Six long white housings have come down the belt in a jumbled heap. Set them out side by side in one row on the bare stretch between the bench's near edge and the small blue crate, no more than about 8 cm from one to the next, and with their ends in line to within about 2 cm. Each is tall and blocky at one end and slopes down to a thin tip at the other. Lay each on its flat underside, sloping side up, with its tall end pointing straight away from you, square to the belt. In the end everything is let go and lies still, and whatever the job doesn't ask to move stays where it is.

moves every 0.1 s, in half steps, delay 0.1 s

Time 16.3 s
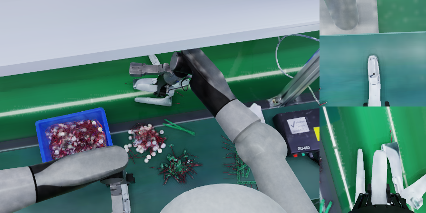C568 R499759374464593512507490599027e565685300 L472753283499600494401498484035e411648258

R502498502
hold
R500496500
R500496500
R504498502
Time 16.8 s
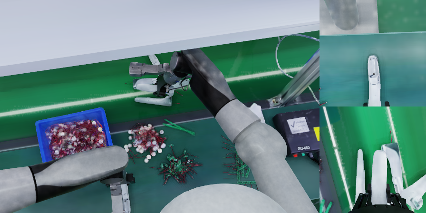C568 R499759374464592512507490599027e565685300 L472753283499600494401498484035e411648258

R506498503
R504498502
R504498502
R504498502
hold
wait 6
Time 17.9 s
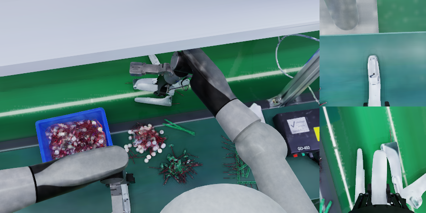C568 R500759374464592512507490599027e565685300 L472753283499600494401498484035e411648258

hold
R500494498 L500500500500500500517
R500490498 L500500500500500500517
R502468496 L500500500500500500511
R503446492
R498436478509494509490 L500498502499498492500
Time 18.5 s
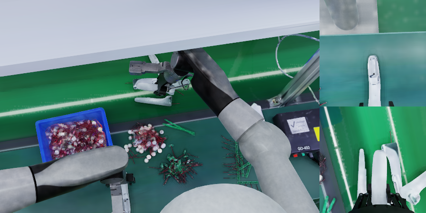C568 R500754373464593511507491599027e570686300 L472753283499600494401498484051e410648257

R494436459514490516490 L501494506497496486500
R492460425521482526490 L498486516495490471500e465506450
R482470400531476535490 L500478522493488455500
R484486380530472539490 L493474529495482451500
R480488377530472541490 L495474530495480449500
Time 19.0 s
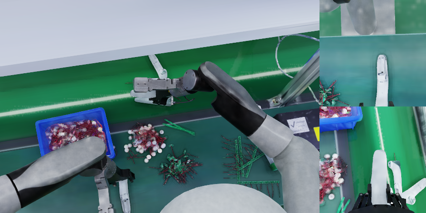C568 R495739357442578523496469595027e594697293 L473750285526596490405523478051e404650248

R480490377530472541490 L495474526493478449500
R481488375530472539490 L493474527493474451500
R483488376530474539490 L493474529495472451500
R480486377530472539490 L493476527497472451500
R480488377530472539490 L493476527497470451500
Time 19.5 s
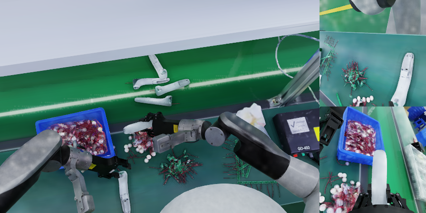C568 R488732326411541522490437577027e614710272 L474741293569572496433562459051e398656235

R480488379530474539490 L493474527497468453500
R481490388527476535490 L493474527499466456500e492532463
R482490398523476531490 L493474527500464458500e494530463
R487496434514484520490e493520469 L494478521500466464500
R491500467505494511490e490518477 L494482519501470470500
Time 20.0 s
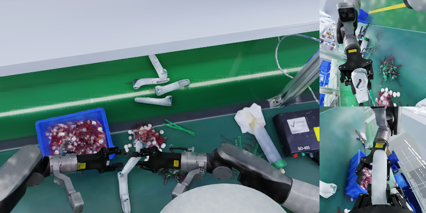C568 R483727298400506506498417555027e619714260 L474733301590537521479582446051e396663227

R497496490501500506490 L497488512502482482500
L498498502501492492500
hold
hold
hold
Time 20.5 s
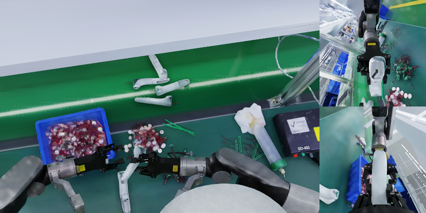C568 R482727296400503504500416554027e619716257 L474730303591526532496584445051e396664225

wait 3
L504502500498500498500
L510504499498502496500
L538510506499504492500
L559516510499504490500
L561516510499504494500
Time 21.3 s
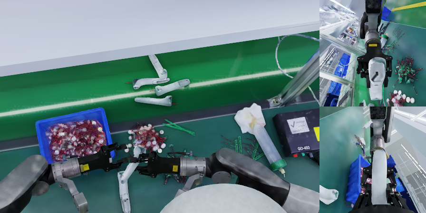C568 R482726296400502504500416554026e618716257 L478731304592522532499584445051e397666228

L549514511
L529506507
L514502499
hold
hold
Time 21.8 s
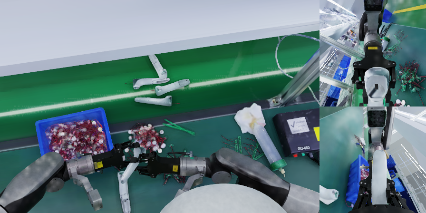C568 R482726296400502504500416554026e618716257 L486734306593520531500583445051e398669234

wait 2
L502500500500500500460
L500500500500500500460
L500500500500500500461
L500502500500500500474
L500500500500500500474
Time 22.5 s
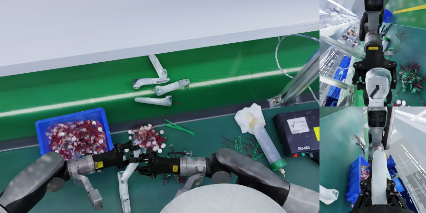C568 R482726296400503504500416554026e618716257 L487734306593520531500583445027e398669234

L500500500500502500474
hold
hold
hold
hold
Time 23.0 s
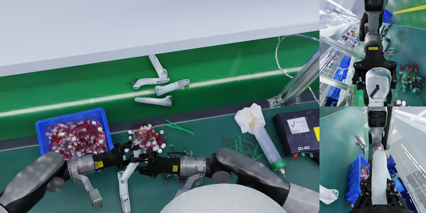C568 R482726296400503505500416554026e618716257 L487734306593520530500583445027e399669234

R500500500500500500525
R500500500500500500525
R500500500500500500520
R500500500500500500505
hold
hold
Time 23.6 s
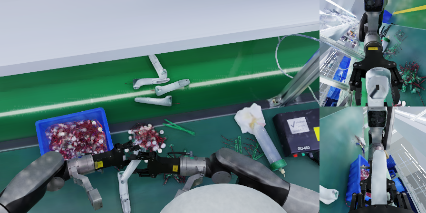C568 R482726296400502505500416554050e618716257 L487734306593520530500583445027e399669234

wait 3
R514498497 L500502500
R529496493 L498502498
R552502505505498492500 L483510486503498510490
R564506519512498485500 L469520473506498521490
R554518566527496469500 L439534451514500538490
R538526600541494454500 L416544433521500550490
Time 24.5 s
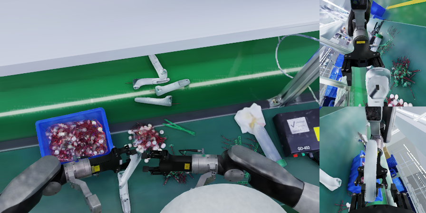C568 R492727298401510503492413549050e625710258 L482738302590531530489585449027e397666228

R529520628549494451500 L398544431522496557490
R527522633549494449500e465484571 L396542431522498559490
R521520633549492449500e452488572 L393534441522498559490
R517516632549492451500 L393528447524496559490
R519518633549492451500 L391518461524498561490
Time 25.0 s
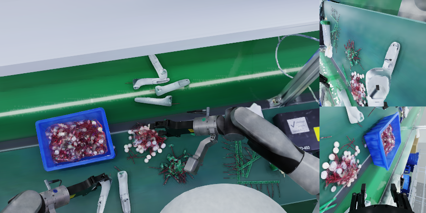C568 R500736329416553510448415508050e619704275 L456750285563566541442575467027e396658200

R519520631547492451500 L391512467522498561490
R517520628547494449500 L387500480524498561490e526456440
R517520628547492449500 L387496486524498561490e524452458
R515520624547492451500 L386492490522500561490
R517520624547492451500e427476541 L386486496522498559490
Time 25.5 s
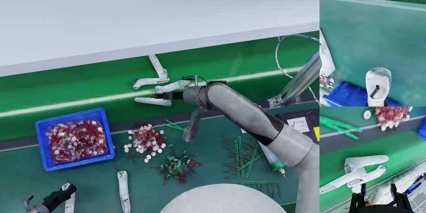C568 R507744364447577536415454472050e604696291 L425752280518579558409535481027e402649183

R512518600537492457500e434480531 L399494504519498552490
R508516579528496467500 L415508503515498546490e490490521
R505508547518498480500 L449540503509500527490e475504548
R500502516507498493500 L484572494501502510490
R499500506 L499566494
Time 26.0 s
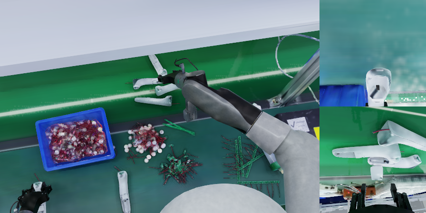C568 R510748384468578554409490461050e591692297 L404752282488570570402501482027e402647184

L503550494
L502526498
L502512496
hold
hold
